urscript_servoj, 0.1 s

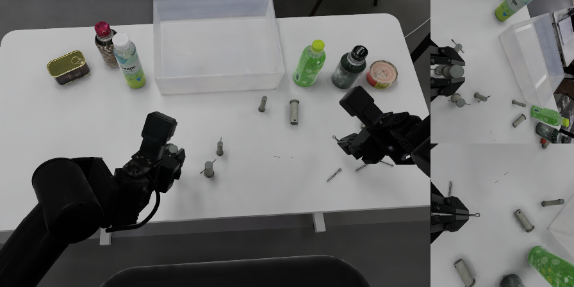R joints -38 -62 56 -101 -44 54 17, 456 -301 73, 31 24 -92, 72 -69 6, 3. L joints -7 33 -27 -127 61 65 39, 410 102 131, 62 -26 -74, -41 -91 -3, 20. Camera 143 11 846, 38 0 -93, 1 -100 0
servoj([-0.6695, -1.0740, 0.9774, -1.7690, -0.7603, 0.9479, 0.3022]) # right
rq_move(248) # right
servoj([-0.1233, 0.5739, -0.4641, -2.2131, 1.0727, 1.1322, 0.6843]) # left
rq_move(208) # left

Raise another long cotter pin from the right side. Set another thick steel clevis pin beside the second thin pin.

servoj([-0.6466, -1.1149, 1.0198, -1.8459, -0.6810, 0.8431, 0.3233]) # right
rq_move(255) # right
servoj([-0.1153, 0.3084, -0.5542, -2.1447, 1.0133, 1.1175, 0.9335]) # left
rq_move(255) # left
